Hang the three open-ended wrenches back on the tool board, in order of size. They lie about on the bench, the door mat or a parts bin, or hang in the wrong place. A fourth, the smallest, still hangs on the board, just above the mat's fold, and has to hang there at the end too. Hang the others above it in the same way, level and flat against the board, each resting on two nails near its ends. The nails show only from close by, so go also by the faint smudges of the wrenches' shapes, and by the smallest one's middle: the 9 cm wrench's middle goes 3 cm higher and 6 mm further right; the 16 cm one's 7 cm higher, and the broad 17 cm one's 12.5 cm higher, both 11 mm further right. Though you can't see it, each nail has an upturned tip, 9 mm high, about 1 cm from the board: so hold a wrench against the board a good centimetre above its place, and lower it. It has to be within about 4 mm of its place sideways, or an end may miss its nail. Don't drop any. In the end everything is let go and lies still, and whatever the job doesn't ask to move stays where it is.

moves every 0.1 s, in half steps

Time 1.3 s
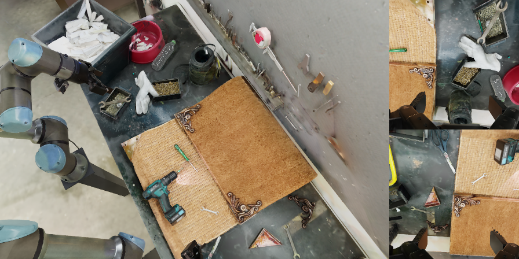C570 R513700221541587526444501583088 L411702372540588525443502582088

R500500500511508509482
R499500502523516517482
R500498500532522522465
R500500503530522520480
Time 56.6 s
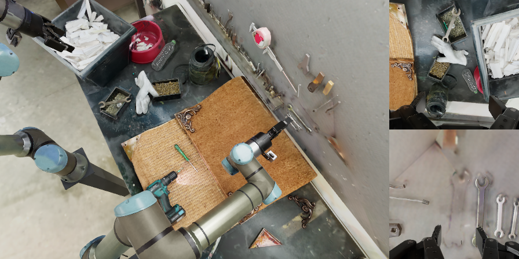C570 R595728344579495561505600501052 L380678400540588525443502582088

R476482488501492496500 L483488514
R478482486501492496500 L486488514
R485488490 L489490509
R483488489501494498500 L489492509
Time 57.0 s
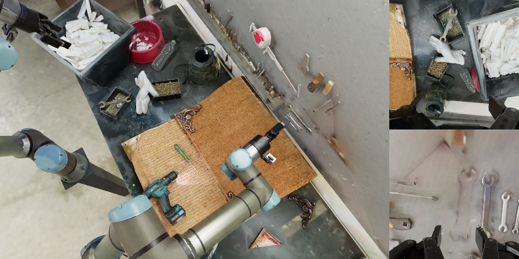C570 R592725342577493564507600502052 L378676403540588525443502582088

R481488489501494498500 L488490511
R475482486501492498500 L486488514
R476482488501492498500 L486488514
R476482488503492497500 L484488513
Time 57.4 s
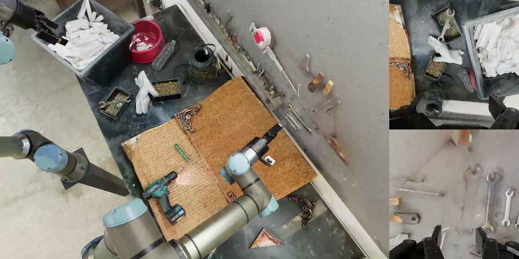C570 R587722340573492568508600503052 L375674405540588525443502582088

R478482486501492496500 L486486514
R476482485501492496500 L486486514
R476482485500492497500 L484488515
R484490491 L489492509
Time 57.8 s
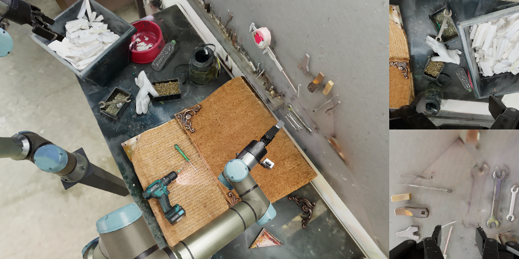C570 R583718338570490571511599504052 L372672407540588525443502582088

R484488491501494498500 L489492509
R482488490501494498500 L489490509
R475482486503492497500 L483488514
R475482486500492497500 L484488513
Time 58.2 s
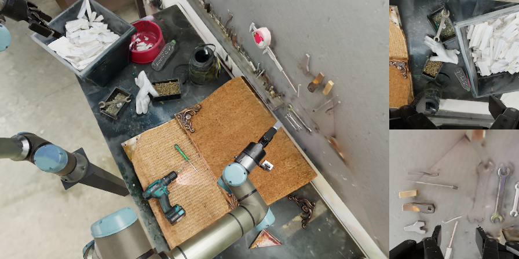C570 R580716336566488574512599506052 L370670409540588525443502582088

R475482486501492496500 L486488514
R476482485500492497500 L486486514
R478484486503492497500 L484486515
R478482486501492498500 L484488513
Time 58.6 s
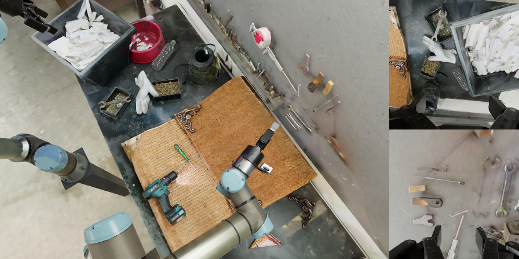C570 R576712333562486577513599507052 L367668412540588525443502582088

R484490491501494498500 L489492509
R484490491500494497500 L491492508
R485492493 L492492509
R482486490500494497500 L488492511
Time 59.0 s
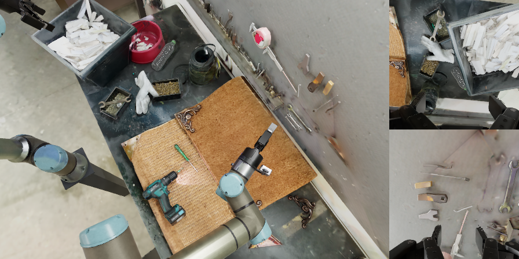C570 R573710332559485579515599508052 L365666414540588525443502582088

R484488491 L489492509
R485492490501494498500 L491492508
R488492492 L492492506
R490492494501496498500 L492494506
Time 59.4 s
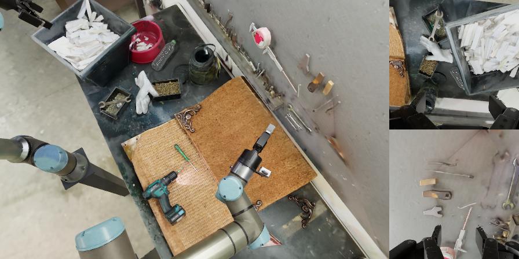C570 R570708330557484581515598509052 L364665415540588525443502582088

R490494494 L492494506
R490496494498496499500 L495496506
R491496495 L495496506
R493496496501496498500 L496496505
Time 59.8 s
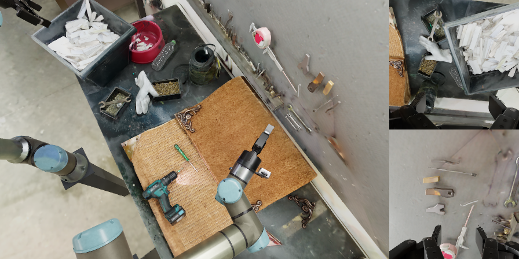C570 R569707329555484582516598509052 L363664416540588525443502582088

R493496496 L495496503
R493496496 L495496503
R494496498 L496496505
R495498496498498499500 L497496503
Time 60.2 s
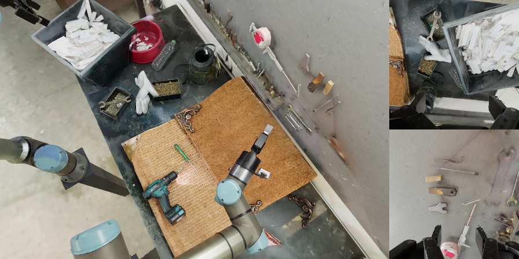C570 R567705329554483582516598510052 L362663417540588525443502582088

R495500496 L497498503
R495500496 L496498502
R494500498 L497498503
R496498499500498500500 L497498503
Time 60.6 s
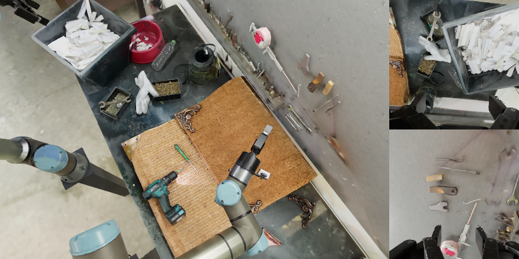C570 R567705328553483583517598510052 L361663417540588525443502582088

R494500498 L497498503
R496500499 L497496503
R497498497 L497496503
R497498497500498500500 L497498503
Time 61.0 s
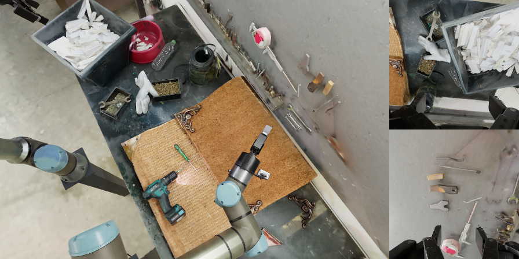C570 R566704328552482583517598510052 L361663418540588525443502582088

R495498496 L496498502
R494500498
hold
hold
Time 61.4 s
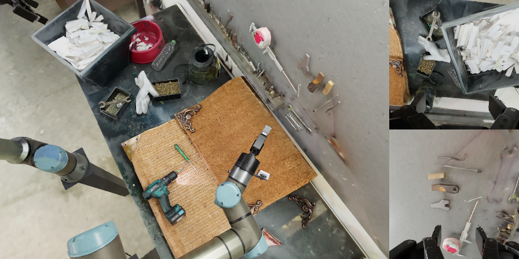C570 R565704327552483584517598510052 L361663418540588525443502582088

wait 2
R494498508501496498500
R474492531500488494500
R444484563499476489500
R411480595499464483500
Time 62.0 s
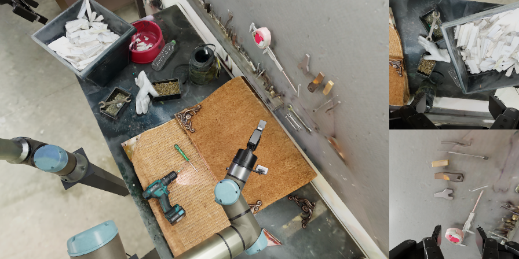C570 R559702334543480588520597512052 L361662418540588525443503582088

R379476618500454479500
R346476632499444473500
R314478636499436467500
R287486631498430462500
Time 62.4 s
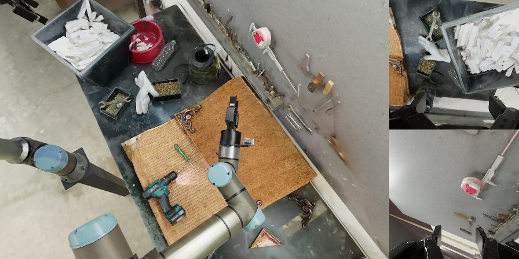C570 R530697357505476597532593521052 L361662418540588525443503582088

R264496620498426459500
R250510600498424456500
R245526578499422452500
R246542555499422449500
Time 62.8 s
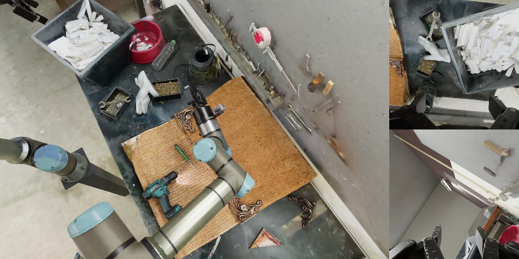C570 R484699375453484587543582539052 L361662418540588525443503582088

R256554534500424448500
R273566514501428449500
R296574500501432449500
R323580489503436450500
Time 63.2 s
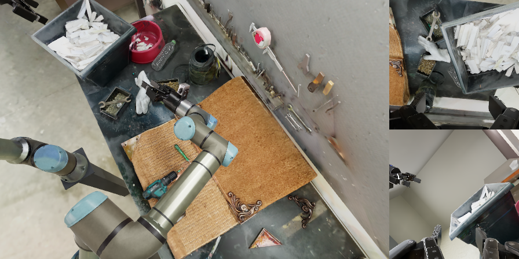C570 R447708377420502561545568557052 L361662418540588525443503582088

R351580484503442453500
R376578482505448457500
R402572482503458463500
R426560485503466469500
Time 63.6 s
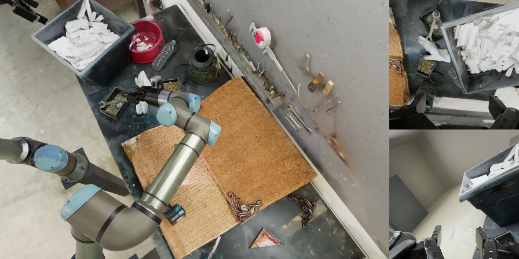C570 R421723374408528529540553575052 L361662418540588525443503582088

R451544490504476477500
R471528494503484487500
R488514498501492496500
R497508500
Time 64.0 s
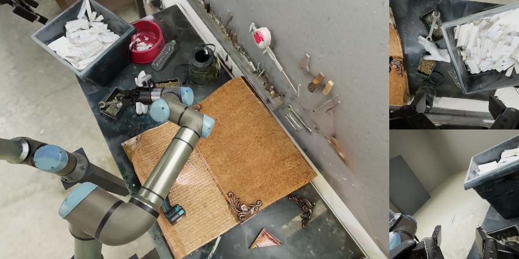C570 R416727372409534521537549579052 L361662418540588525443503582088

R500504503
R500504500
hold
R500504500
hold
R496506499500498497500
R484518497501492490500
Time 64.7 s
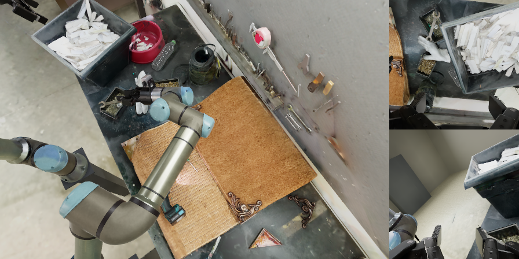C570 R416728372409536520536549580052 L361662418540588525443503582088

R467534493504482480500
R451552490506472471500
R444568489508462462500
R440580491509456455500
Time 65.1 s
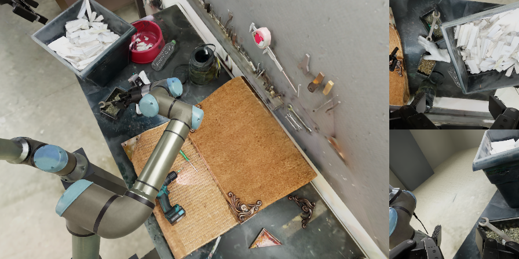C570 R407738371415552505529539587052 L361662418540588525443503582088

R443586496513454448500
R448588503514452444500
R457586513516452440500
R464578524518452439500
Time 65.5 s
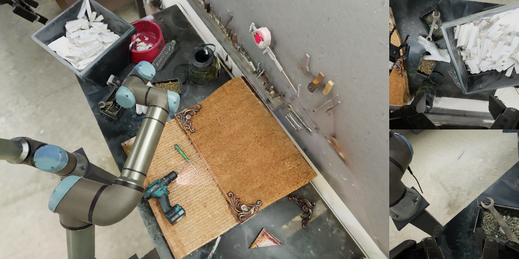C570 R398754371440579488512523596052 L361662418540588525443503582088

R467568535522454440500
R470554545524458441500
R471540549524462444500
R474524552523468448500
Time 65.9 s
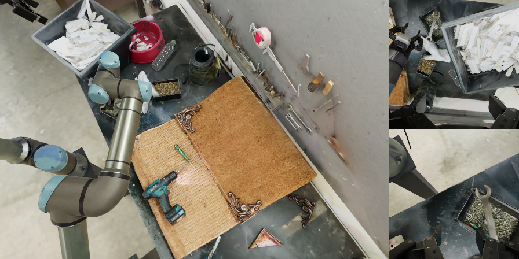C570 R393763379476597490492508599052 L361662418540588525443503582088

R476512550521474457500
R478504544517480465500
R482500534515486473500
R486498522510490482500
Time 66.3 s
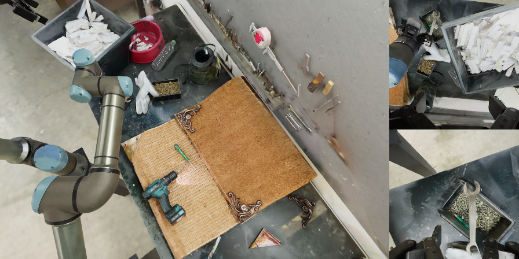C570 R389764387498600499481501598052 L361662418540588525443503582088

R494500510505496494500
R497498503
hold
hold
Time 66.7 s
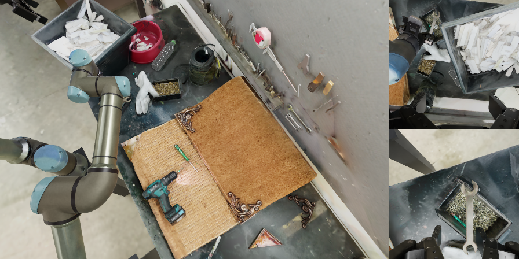C570 R388764387500600500480500598052 L361662418540588525443503582088

hold
R500542518
R497622547500496500500
R496660557500494500500
R496608536
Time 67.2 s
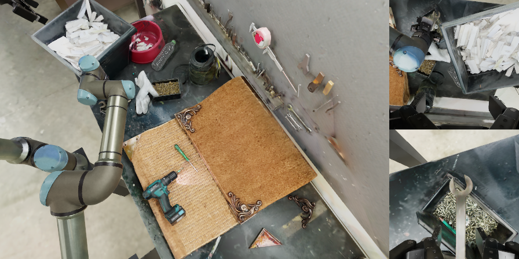C570 R388783394500600500478500597052 L361662418540588525443503582088

R498534512
hold
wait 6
R498502499
R498504499
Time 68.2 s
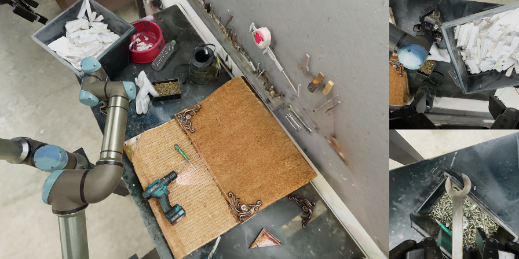C570 R388785395500600500477500597052 L361662418540588525443503582088

R498506499
R500504500
R500506500
R500506500
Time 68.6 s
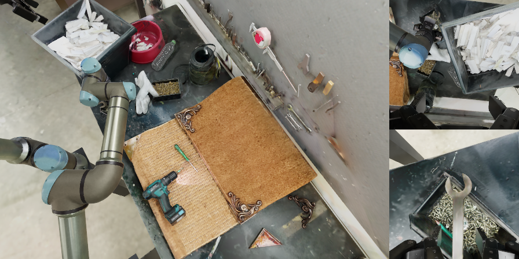C570 R388786395500600500477500597052 L361662418540588525443503582088

hold
R500504497
hold
R500502500
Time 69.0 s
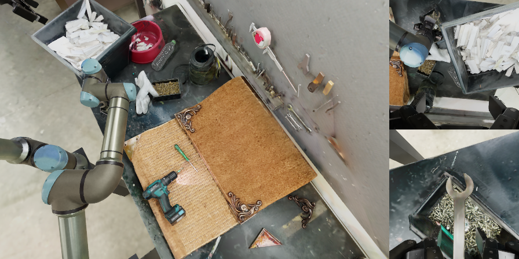C570 R388788395500600500477500597052 L361662418540588525443503582088

R500496503
hold
hold
hold
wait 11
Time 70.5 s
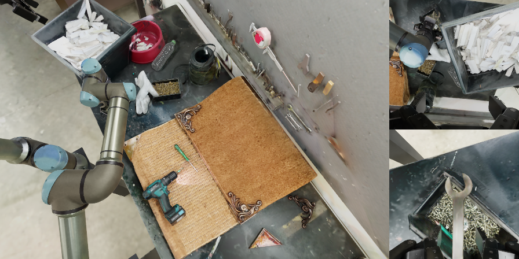C570 R388787395500600500477500597052 L361662418540588525443503582088

R500500500500498500460
R500500500500498500460
R500500500500500500460
R500500500500500500464
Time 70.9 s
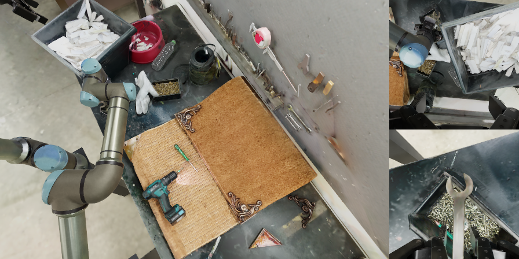C570 R388787395500600500477500597037 L361662418540588525443503582088

R500500500500500500464
R500500500500500500464
R498500499
R498500499
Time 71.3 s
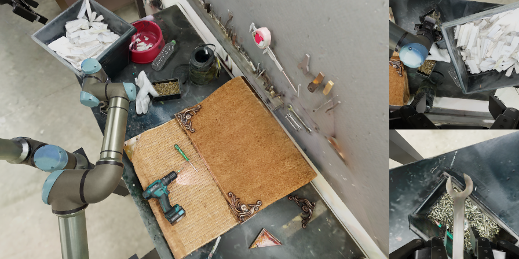C570 R388787395500600500477500597037 L361662418540588525443503582088

R498500499
R500500500
R500490500
R500478500
R500442500
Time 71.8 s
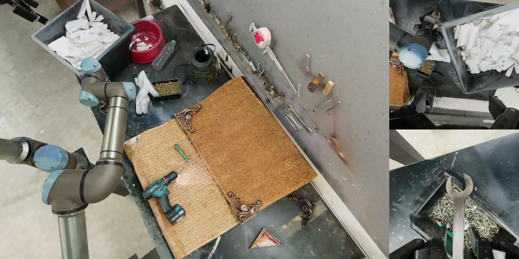C570 R388785395500600500477500597037 L361662418540588525443503582088

R500412500
R529390493497494510490
R559390487492488519490
R553428490494490516490
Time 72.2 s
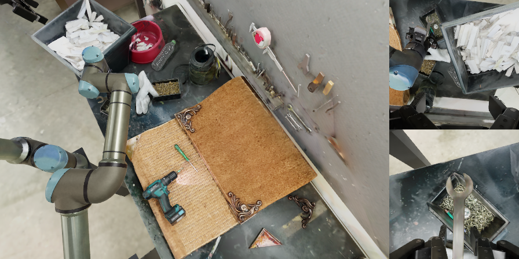C570 R394768393493600496473502596037 L361662418540588525443503582088

R523466498499496507490
hold
R500494500
R500494500
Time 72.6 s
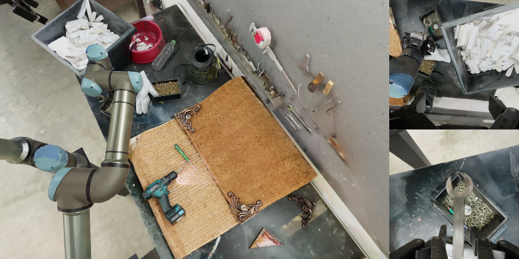C570 R395766393492600496472502596037 L361662418540588525443503582088

R500494500
R502494501
R500498500
hold
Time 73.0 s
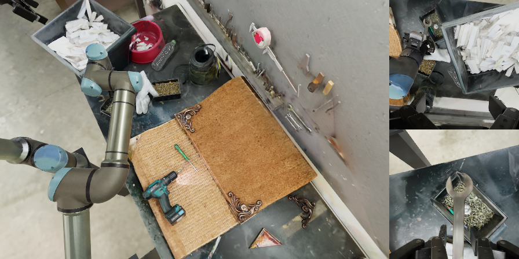C570 R395766393492600496472501596037 L361662418540588525443503582088

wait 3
R498500499499500502490
R494500492496496507490
R489500482494492516490
R482504472492486525490
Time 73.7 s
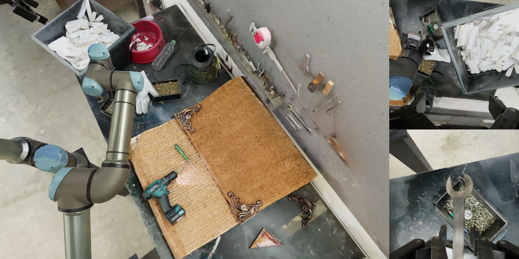C570 R394766391485599494469501595037 L361662418540588525443503582088

R476494464492484535490
R468482460492480543490
R465474457494480550490
R462462458497480556490
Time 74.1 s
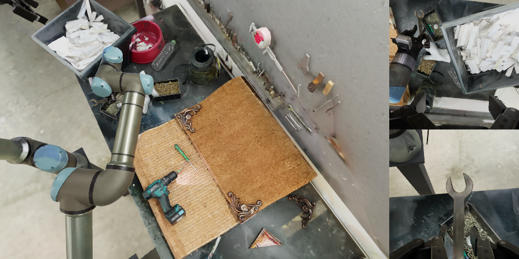C570 R388762384460591486458495590037 L361662418540588525443503582088

R461448459502484562490
R465432467507488566490
R470420477513494568490
R479406490520500569490
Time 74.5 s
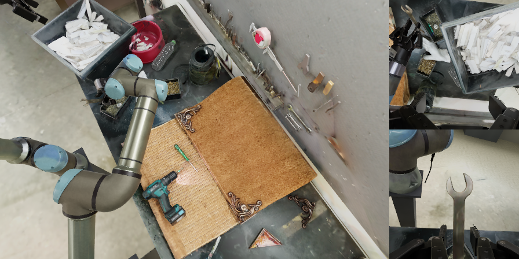C570 R381750378427567487458472587037 L361662418540588525443503582088

R490398502526506569490
R504390514531514566490
R521388525534522563490
R538390535536528557490
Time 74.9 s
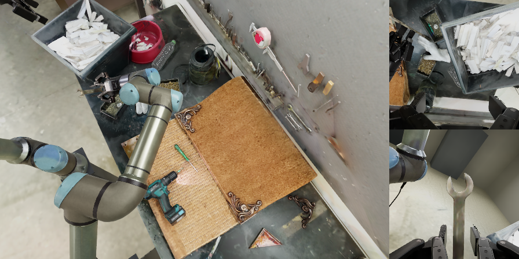C570 R382730381406533505484443581037 L361662418540588525443503582088

R555396544537534549490
R568406547536538541490
R576416546533540536490
R582428543531540529490
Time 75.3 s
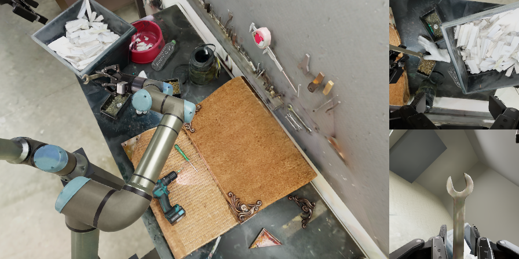C570 R394713390405504532519427565037 L361662418540588525443503582088

R583442539526540522490
R578454532523536517490
R569466527517532511490
R554476517512524508490
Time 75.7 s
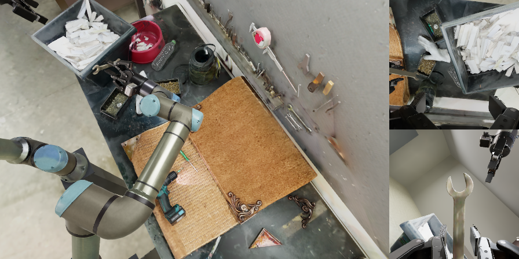C570 R408705395415489551539422549037 L361662418540588525443503582088

R533486510507514504490
R515494504503506503490
R504500501
hold
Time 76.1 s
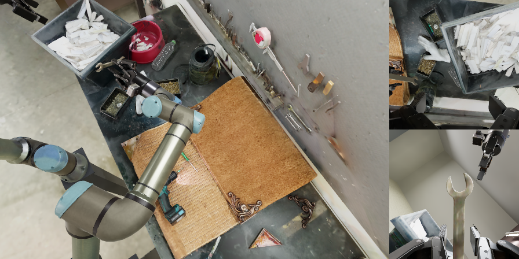C570 R411703396417486555543422545037 L361662418540588525443503582088

hold
hold
hold
R507498504502502501490
R531492513504510501490
